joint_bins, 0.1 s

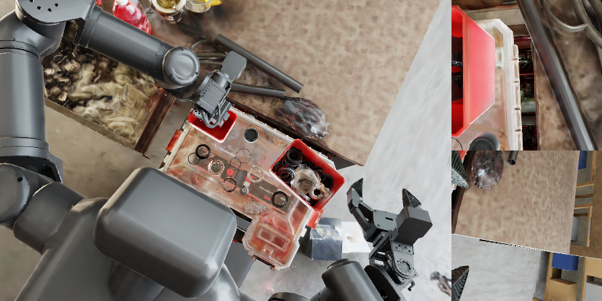R joints 19 -8 -28 -153 17 71 58, 378 -342 183, 78 21 -58, 27 -96 2, 95. L joints 91 141 63 -113 158 11 64, 332 91 34, 0 0 -100, -2 -100 0, 2. Camera 148 -50 1061, 12 7 -99, 50 -87 0

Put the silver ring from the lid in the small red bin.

128 128 128 128 128 128 128 255 128 128 128 128 128 128 128 43
